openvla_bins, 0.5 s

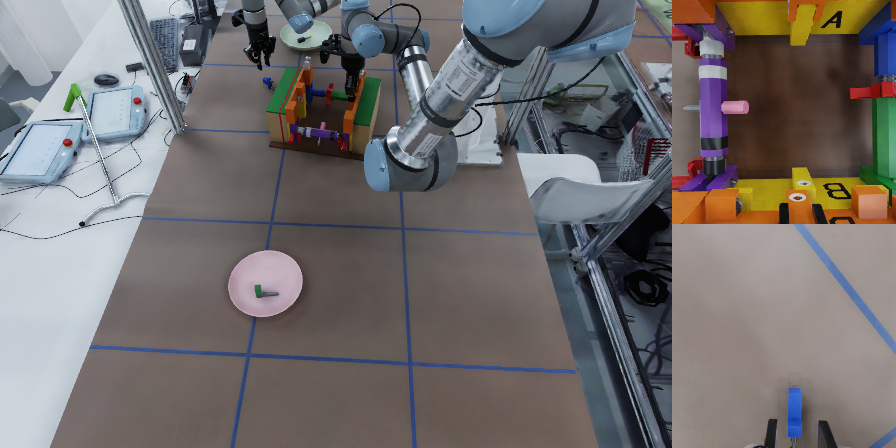R -275 -604 1571, 0 58 82, 69 -59 42, 34. L 53 -422 1364, 1 57 82, 21 -80 56, 21. Camera 1026, 0 -58 -82

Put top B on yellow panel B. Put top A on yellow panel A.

128 128 128 128 128 128 100 129 126 129 128 128 128 1
